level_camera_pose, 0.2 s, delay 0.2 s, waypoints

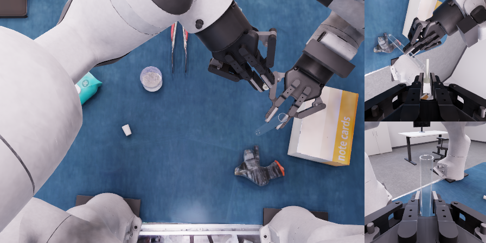R 205 643 131, -56 35 -76, -81 0 59, 18. L 142 513 173, 64 61 -48, 74 -65 16, 12. Camera 846, 0 98 19, 100 0 0
R551661283444535424419500559018 L535628293564561452574435516012

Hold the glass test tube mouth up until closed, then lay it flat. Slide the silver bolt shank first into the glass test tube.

R551661283444534424419500559000 L543618283574528439566483573000
